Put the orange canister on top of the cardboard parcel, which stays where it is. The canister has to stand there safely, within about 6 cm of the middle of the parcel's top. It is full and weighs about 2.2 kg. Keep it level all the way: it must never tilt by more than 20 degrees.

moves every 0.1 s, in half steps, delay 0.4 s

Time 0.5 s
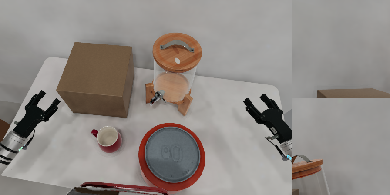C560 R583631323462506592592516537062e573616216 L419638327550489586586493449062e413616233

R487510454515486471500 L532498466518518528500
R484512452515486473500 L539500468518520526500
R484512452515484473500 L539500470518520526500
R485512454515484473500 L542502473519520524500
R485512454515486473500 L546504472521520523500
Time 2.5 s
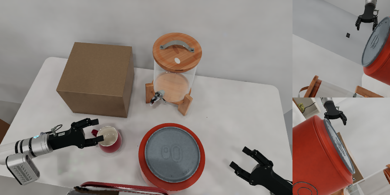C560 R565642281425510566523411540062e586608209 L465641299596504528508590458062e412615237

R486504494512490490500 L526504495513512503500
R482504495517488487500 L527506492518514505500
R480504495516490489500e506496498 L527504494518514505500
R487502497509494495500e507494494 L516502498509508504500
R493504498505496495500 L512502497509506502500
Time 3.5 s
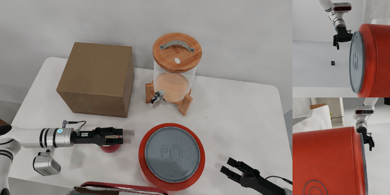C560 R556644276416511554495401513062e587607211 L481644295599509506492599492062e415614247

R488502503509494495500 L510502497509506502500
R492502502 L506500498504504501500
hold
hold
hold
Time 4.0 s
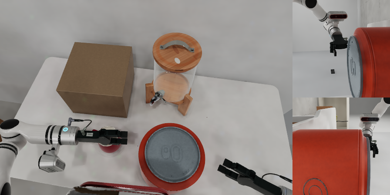C560 R554644276414512550489401504062e587607212 L485644294600509500491600501062e415612251

R482504503498496501500 L513506496
R467508507499494502500 L529510492
R462510511501494502500 L535510490499500498500
R467510509501494502500 L531510491
R476508509 L525508493
R487504506 L513504494
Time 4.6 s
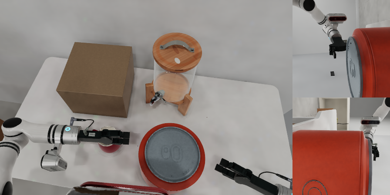C560 R551645277413511548489401503062e587608213 L487645294599510499490599503062e416612251

R488502503 L512500497
R487502504 L513500496
R488502503 L513500496e497500497
R492500500500498500500 L509498495499502496500e492498500
R489496499 L507494496
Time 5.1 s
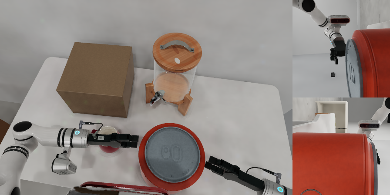C560 R544647279411510545490401502062e584610215 L493647292600509499491600502062e420614249

R487494497501496504500 L509490493501502496500
R485492498502496506500e504498501 L512486490501504496500
R487492497e504498499 L512488490
R487494497 L512488490501504496500
R487492497 L512488490501504496500
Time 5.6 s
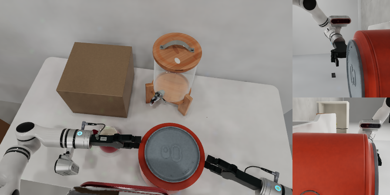C560 R543647279412511545489401503063e583611214 L494647292600509499492600502062e419614249

R487492497 L512488490501504496500
R487492497 L512488490501504496500
R487492497 L512488490501504496500
R487492497 L512488490501504496500
R487492497 L512488490501504496500
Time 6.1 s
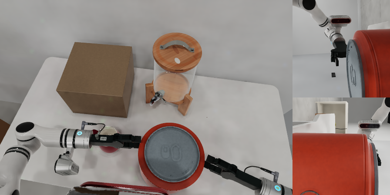C560 R543647279411510545490401503063e584610214 L494647292600509499491600502063e419614249

R487492497 L512488490501504496500
R487492497 L512488490501504496500
R487492497 L512488490501504496500
R487492497 L512488490501504496500
R487492497 L512488490501504496500
R482488497504496505500 L517482485500506494500
R478484496504494507500 L520476482502508491500
R476480494504494507500 L523472479501508489500
R474478495505494509500 L525468478501508487500
R474476495505494509500 L525466478501508487500
R474472495505494509500 L525464478501508487500
R473460493505496511500 L525450476501506487500
R475448493508496512500 L523438477500506485500e497508474
R476426494510498514500 L522422475499504484500e493510467
R474404495511498516500 L520410476500504485500
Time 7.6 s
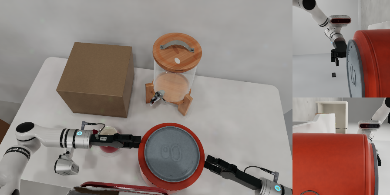C560 R543646279411510545490401503063e583610214 L494647292600508499492600502063e419615248

R469390494512498513500e484502452 L516396483503504487500
R467388495510496512500e487500456 L516392483503504487500
R461388501509494510500 L511388487503504489500
R456388506509494510500 L504390493504504491500e472490497
R445382520510494507500 L495390504506504490500e462484511
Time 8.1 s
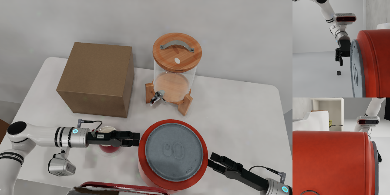C560 R544637279413508548493400503063e582611208 L494636291600506500494600500063e416616242

R437378526510494507500 L484392509504504491500
R427378537510492507500 L476392517504502493500
R423378543511488509500 L469390523506500492500
R415384551510486507500 L465398531506500492500
R411394552510486507500 L462404534506498492500
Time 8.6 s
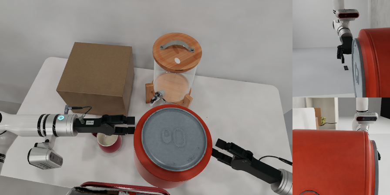C560 R541617283413507549494400504063e582610203 L491615295600505504495600499063e410614240

R413418545508486506500 L465422531504498493500
R417436538506484507500 L470438525504498493500
R425448528506484507500 L478450519504500493500
R425456529506486507500 L480456518506500490500
R422462534504486507500 L477460521506500490500
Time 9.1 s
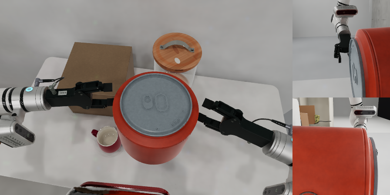C560 R529597299413505549496400502063e584609213 L478597308599505512495600500063e401607247

R425464528502486508500 L482462516504502491500
R424464526505486509500 L482462518506500492500
R419466531505486509500 L481464520506500492500
R420466527502486508500 L483464519506500490500
R420464525503486510500 L485464519506500492500
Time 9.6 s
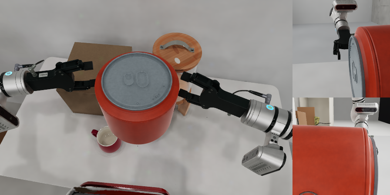C560 R518593313411506545494400501063e584608228 L467594319597505522495600500063e397601251

R418464527505484509500 L483464519506500492500
R419464523504484507500 L486464518506500492500
R417462521502486508500 L487464520506498492500
R413462525503486510500e454486557 L486464523508496492500
R412464519503486510500 L488464522508498492500
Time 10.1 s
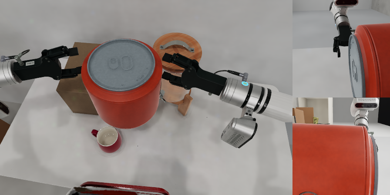C560 R508593326410505543495400501063e580606241 L457593329595505530494600499063e394597255

R411460517503486510500 L490466522507498494500
R408458522505486509500 L490464524507496494500
R409454515505488509500 L491464521509496493500
R406450514503488510500 L494466523509496493500
R403454517503488510500 L494466523507496494500
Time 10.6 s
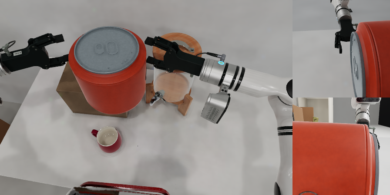C560 R498594339409506542494400501063e573601253 L446593339591505541495600499063e393593258

R408452507503488510500 L502464516507498494500
R407448501503488510500 L504462515509498493500
R404450504505490509500 L506466515509496493500
R401450503505494509500 L508472514507496494500
R403454494503494510500 L514480506507498494500
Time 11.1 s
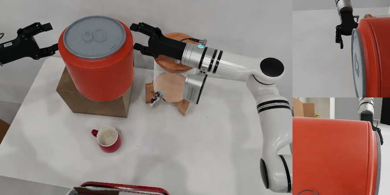C560 R489594352410506543493400500063e565594264 L436593349584505553495600499063e392590259

R413466479502494508500 L527488494507504494500
R417472471504494507500 L534488488506506492500
R425472461505490509500 L539482485506508492500
R427474456503488510500 L545478481507512494500
R429472454501484510500 L546476481509514493500
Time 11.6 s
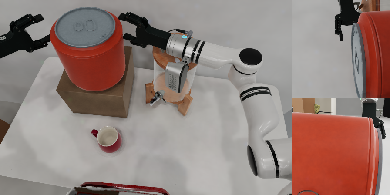C560 R481595362413507548491400499063e559590269 L429594357576504565495600500063e392592258

R429472454500484508500 L548476480509516493500
R429468454501482510500 L546476481506516492500
R433468455503482510500 L552472479506516492500
R435470454501482510500 L554470477508518492500
R434472452501482510500 L552474477509518493500
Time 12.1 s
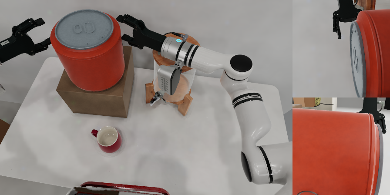C560 R479598363415507552491400499063e557593267 L427598358573504568494600500063e392594256

R439478455500484508500 L550478480505516495500
R444482456500484506500 L548482480503514495500
R452488462499486504500e498498501 L543488482503514497500
R457492466499488502500e501498502 L536492481503512497500
R459492466501488502500 L539490483501512498500
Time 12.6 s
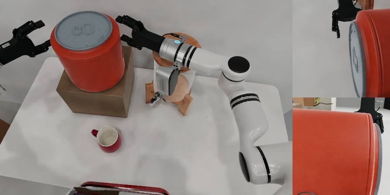C560 R479599364415506553492400498063e556593267 L426599358573503569495600500063e393594257

R464494469501488502500 L535492484501512498500
R470494473499490502500 L530494487502510499500
R473496477499490502500 L526494489502508499500
R475498478501492502500 L522496490500508500500
R479500483500494500500 L519498493500506500500
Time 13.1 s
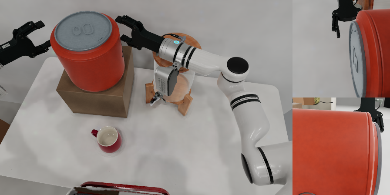C560 R479599364416506553492400498063e557593267 L426599358572503569496600500063e393595256

R481500485 L517500493
R481500485498494501500 L517500493
R481500485500494500500 L517498493
R481500483500494500500 L517498493
R481500485500494500500 L517500493
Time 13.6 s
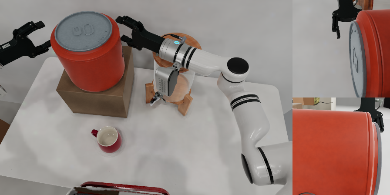C560 R479599364416506553492400499063e557593267 L426599358573504569495600500063e393594256

R481500485500494500500 L517500493
R481500485498494501500 L517498493
R481500485498494501500 L517498493
R481500483500494500500 L517500493
R481500483500494500500 L517500493
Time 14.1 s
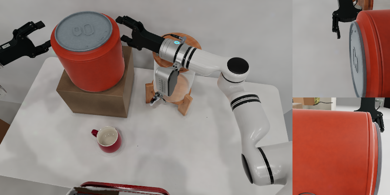C560 R479599364416506553492400499063e557593267 L426599358573503568495600500063e393594256

R481500485500494500500 L517500493
R481500485500494500500 L517500493
R481500485501494502500 L517500493
R481500485500494500500 L517500493
R481500485498494501500 L517500493
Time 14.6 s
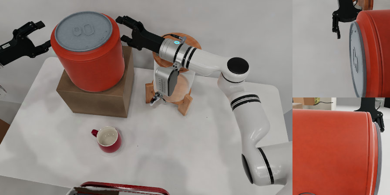C560 R479599364416506553492400499063e557593267 L427599358573503568495600500063e393594256

R479500485500494500500 L517500493
R496500485500496500500 L503500489500502500500
R511502487498500499500 L489502484498500501500
R528496467 L473494464
R540488459 L461486451
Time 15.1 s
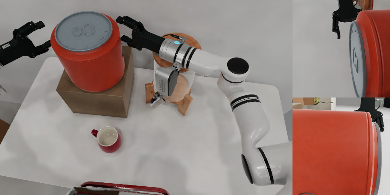C560 R479599364416506553492400499063e558594266 L427599358573503568495600500063e392594256

R534494474 L471490463
R527496478 L477494469
R524494475 L479490469
R526494476 L477490471
R521496479 L481494476
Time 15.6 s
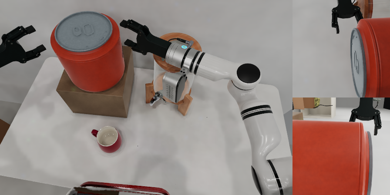C560 R483597357415507553492400500063e564598261 L422598351573504568495600499063e390595251

R517496485 L484494480
R510500491 L490496488
R510500493 L493496490
R510500491 L492496488
R512498490 L490496488
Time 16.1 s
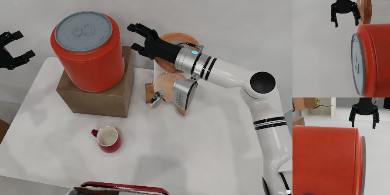C560 R488595351415507553492400500063e569601257 L417596344573504568495600499063e387595246

R509498489 L492494488
R511498488 L492494488
R509500493 L493496491
R506502498 L496498495
hold
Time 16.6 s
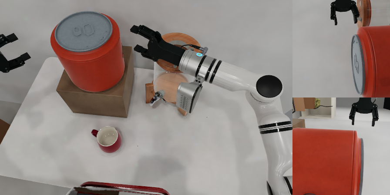C560 R490594349415507553492400500063e571602255 L415595341573504568495600499063e386595243

hold
hold
hold
hold
hold
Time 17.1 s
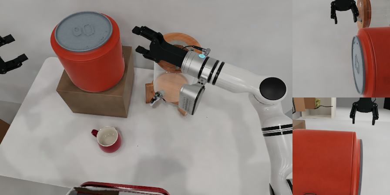C560 R492594348415507553491400499063e572602254 L415595340573504568495600499063e386595242

hold
hold
hold
hold
hold
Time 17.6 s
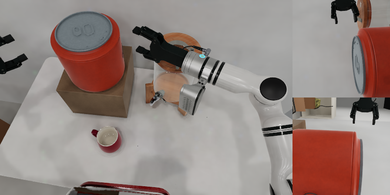C560 R492594348416507553491400500063e572602253 L414595340573504568495600499063e386595242

hold
hold
hold
hold
hold
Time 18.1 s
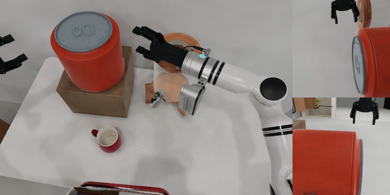C560 R492594348416507553491400500063e572602253 L414595340573504568495600499063e386595242

done
